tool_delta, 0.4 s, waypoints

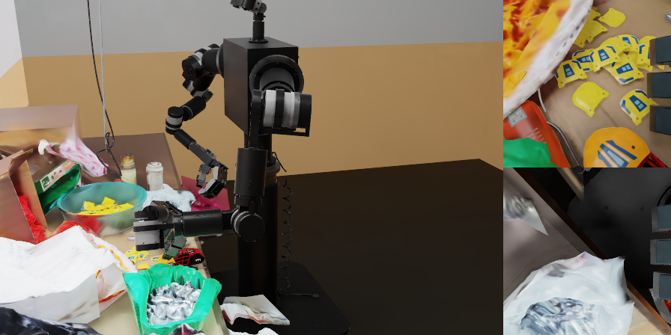R -209 860 2107, -55 82 -17, -29 0 96, 74, tips -111 -55 137, -131 -139 139, -105 -158 137, -81 -176 130. L -282 851 1542, -45 84 -29, -43 8 90, 71, tips -110 57 137, -127 136 136, -103 156 136, -78 175 129. Base. Head 0 68. Camera 911, 0 34 94, 100 0 0

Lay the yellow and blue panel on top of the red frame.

R500500500500500500499t500499500i499499500m500500500r500500500 L531498463514506495516t500496502i489513499m489513499r489514499 B500500500
